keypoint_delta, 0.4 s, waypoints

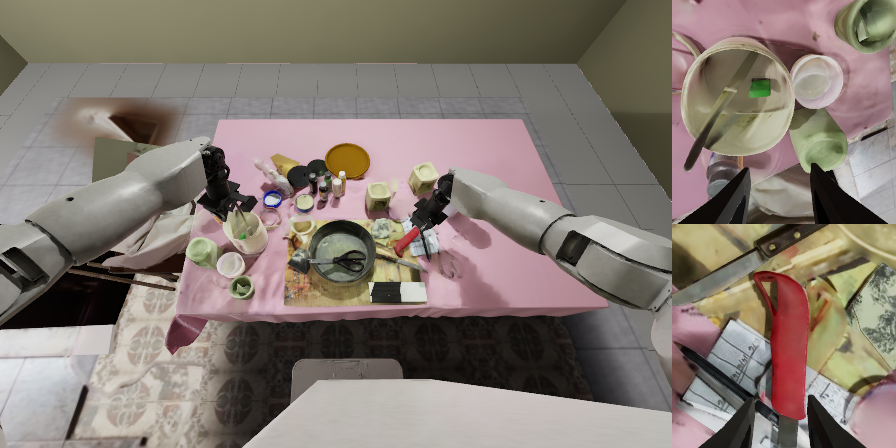R 296 845 430, -25 94 -24, -68 0 73, 33. L -318 695 397, -9 98 -17, -33 -19 -92, 37. Base. Head 0 62. Camera 930, 1 89 46, 100 -1 0

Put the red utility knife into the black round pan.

R493545502516499483484499516 L500500501498499495502500503 B500500500
